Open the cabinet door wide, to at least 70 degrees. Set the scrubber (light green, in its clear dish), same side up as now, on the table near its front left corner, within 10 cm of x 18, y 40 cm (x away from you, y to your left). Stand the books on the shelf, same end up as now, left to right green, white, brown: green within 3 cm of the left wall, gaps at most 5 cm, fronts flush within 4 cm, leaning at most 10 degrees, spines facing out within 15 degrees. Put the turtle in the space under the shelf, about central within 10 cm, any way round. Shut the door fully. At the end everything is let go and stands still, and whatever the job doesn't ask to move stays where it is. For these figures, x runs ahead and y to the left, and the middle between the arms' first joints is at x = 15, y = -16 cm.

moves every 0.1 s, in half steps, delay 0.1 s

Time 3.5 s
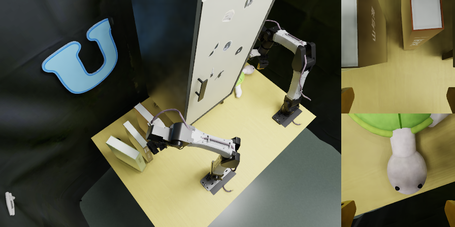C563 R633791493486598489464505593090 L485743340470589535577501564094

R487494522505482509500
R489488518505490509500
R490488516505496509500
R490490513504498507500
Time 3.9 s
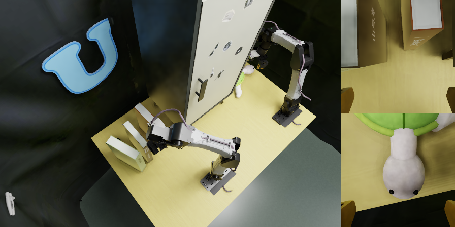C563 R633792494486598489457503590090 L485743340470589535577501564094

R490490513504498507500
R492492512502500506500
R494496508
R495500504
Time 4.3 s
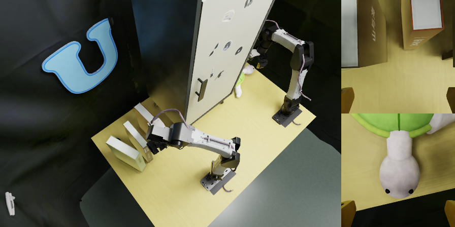C563 R632790495483598491456501590090 L485743340470589535577501564094

hold
hold
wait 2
R495524507506500500500
R489548512508502503500
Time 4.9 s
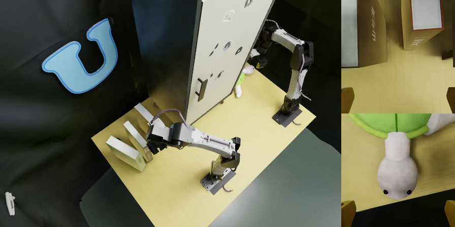C563 R630790498481598494456497590090 L485743340470589535577501564094

R494576490
R501590465490502495500
R503584458485502492500
R499576456485500492500
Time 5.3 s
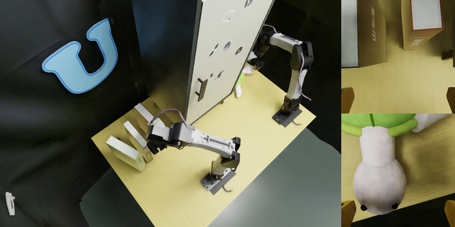C563 R630801499479598497457494590090 L485743340470589535577501564094

R499558462488500492500
R501542465489500494500
R504526470490502495500
R505520475493502495500
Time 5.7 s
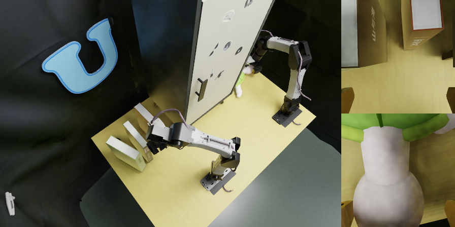C563 R629807496481598494456497590090 L485743340470589535577501564094

R503518476493502495500
R503516476493502495500
R503516476493502495500
R503516476493500495500
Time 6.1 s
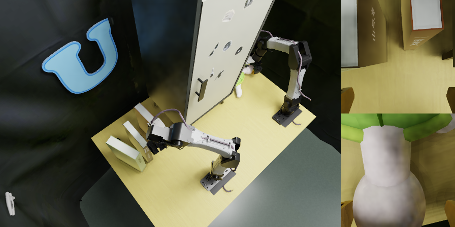C563 R629808496481598493457498590090 L485743340470589535577501564094

R503510482495500497500
R502504490
R503502495
hold
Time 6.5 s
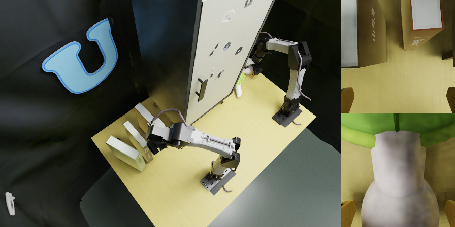C563 R629809494482598492457500590090 L485743340470589535577501564094

hold
hold
hold
R500498500502500499460
R500500500502500499460
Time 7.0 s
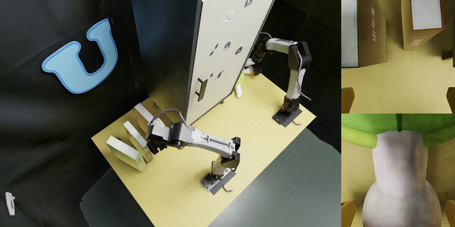C563 R629810494482598491457500590080 L485743340470589535577501564094

R500498500502500499460
R501498502500500500460
R501498502500500500460
R500498503502500499460
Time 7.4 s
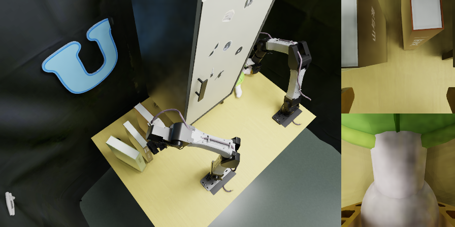C563 R629810493482598491457500590055 L485743340470589535577501564094

R500498503502500499460
R519478494499496498490
R539458487497494497490
R566434470499492498490
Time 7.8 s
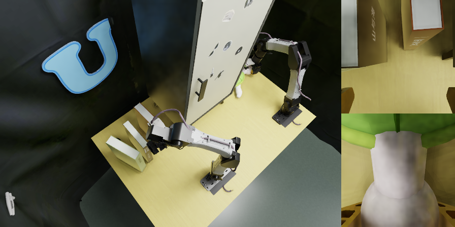C563 R631809491485598487456505590055 L485743340470589535577501564094

R582414466505492503490
R596402443507494508490
R601406421507494508490
R598414402505496509490
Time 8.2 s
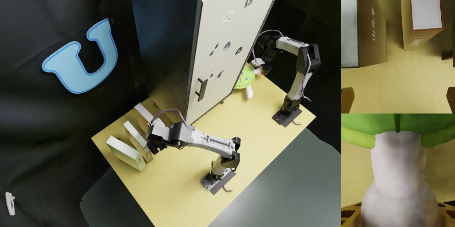C563 R647796481486598486457507590055 L485743340470589535577501564094

R592416395505498509490
R572418393506494510490
R552422392508488509490
R516434402512470508490
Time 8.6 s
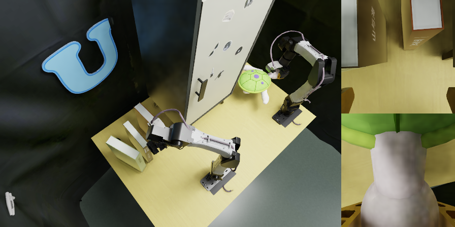C563 R660784464485598486458507590055 L485743340470589535577501564094

R490446408515456508490
R461466420512438508490
R442480423509426508490
R426494432507428508490
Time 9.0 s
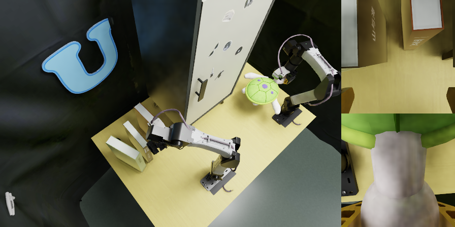C563 R656775447486598489432499574055 L485743340470589535577501564094

R418500436504436507490
R404512432500460506490
R392522429497480505490
R396538410491510502490
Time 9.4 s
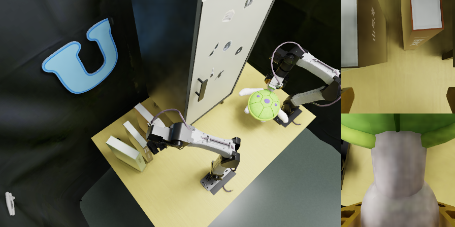C563 R640776435488599488410494544055 L485743340470589535577501564094

R404546398487532498490
R429548387486554493490
R445550389487568490490
R461546394489578491490
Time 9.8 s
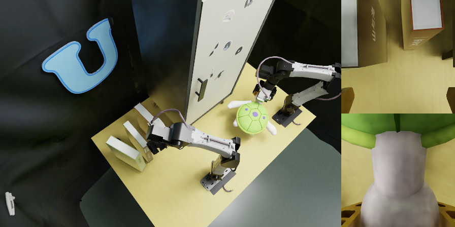C563 R625785417487598487414495551055 L485743340470589535577501564094

R468544398491584489490
R476536405494590490490
R477534409495594491490
R478528413498600494490
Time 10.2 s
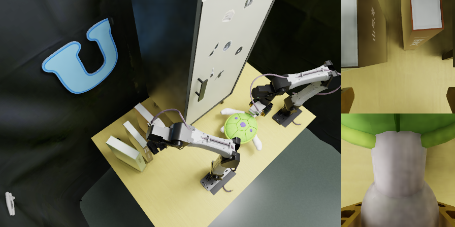C563 R621791401487599489432499573055 L485743340470589535577501564094

R478522416500602497490
R478516419500606500490
R469506418501608507490
R452492410499604514490
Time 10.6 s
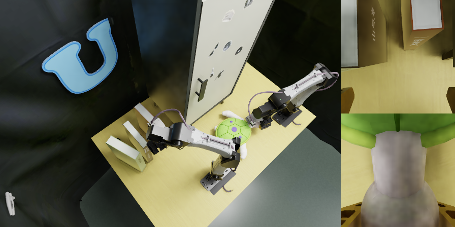C563 R623799384491600499473499596055 L485743340470589535577501564094

R439486402497600518490
R428494395494586521490
R422502391493572522490
R434520417494552521490
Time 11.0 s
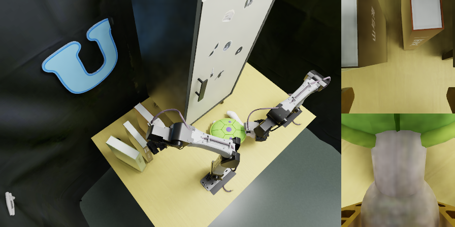C563 R618800369489599504508497600055 L485743340470589535577501564094

R449536444496536517490
R469540479502524511490
R479542497504514507490
R490534506504508505490
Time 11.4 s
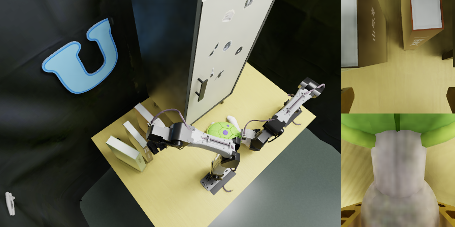C563 R612808359483598504525500597055 L485743340470589535577501564094

R498532513506506500490
R500524513506504498490
R502520511505504496490
R502518509505504496490
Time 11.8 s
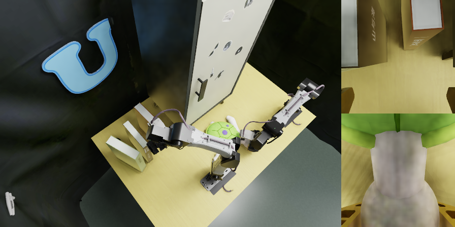C563 R611809360481598505525500597055 L485743340470589535577501564094

R502516509505504496490
R502516509505504496490
R502516509505504496490
R502516509503504497490
R502514509
R502512509
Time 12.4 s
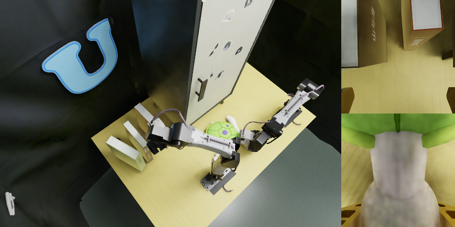C563 R611810360482598505526500597055 L485743340470589535577501564094

R504512507
R504512507
R505512506
R505512506
R504512507
R504512507
R504512507
R504510507
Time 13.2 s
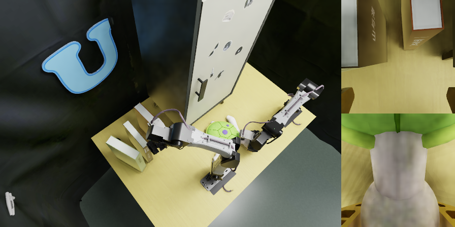C563 R611810360482598505527500596055 L485743340470589535577501564094

R505512506
R505512506503500497529
R504512507503500497529
R502510506503500497524
R493490495
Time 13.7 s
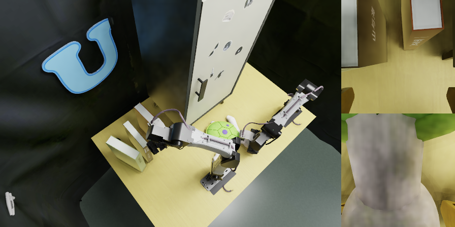C563 R613813361484598508528497596082 L485743340470589535577501564094

R500500500500500500500
R500500500
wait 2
R500482494
R504464489
R503438485
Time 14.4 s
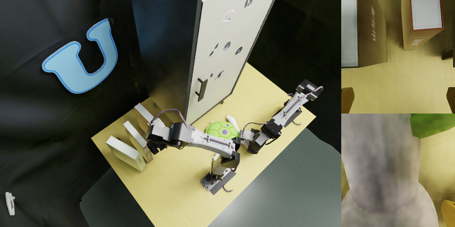C563 R614813362486599509529495596083 L485743340470589535577501564094

R498414473494498505500
R491396462489498512500
R491388462486498515500
R488394465485498516500
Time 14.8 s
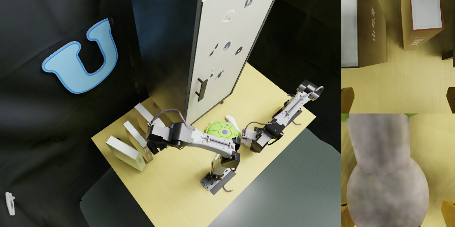C563 R617805362492599515528488595083 L485743340470589535577501564094

R487406469485498516500
R485428473486498515500
R486442478486498515500
R486448480486498515500
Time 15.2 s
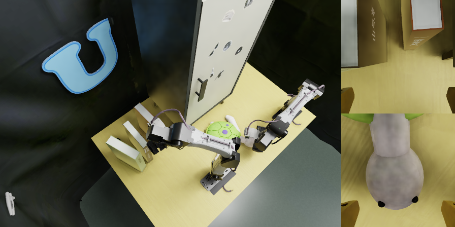C563 R617800361491599514529489595083 L485743340470589535577501564094

R486448480488498513500
R486450480488498513500
R486450480488498513500
R488456484489498512500
R494472490494498508500
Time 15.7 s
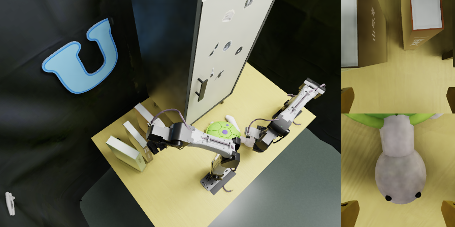C563 R616796359487599510529494596083 L485743340470589535577501564094

R497490497
hold
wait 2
R464468502493494516500
R429432500486488536500
